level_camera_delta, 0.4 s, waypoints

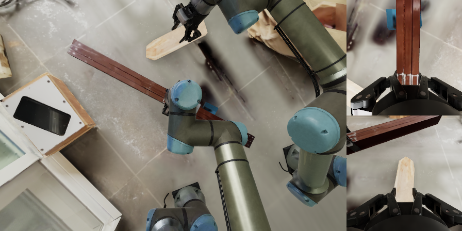R 139 732 302, -28 94 -20, -58 0 81, 55. L 102 728 26, 0 100 0, -46 0 -89, 60. Camera 796, 16 99 -6, 99 -16 0

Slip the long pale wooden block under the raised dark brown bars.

R526499510500515500533 L500500500500499500460
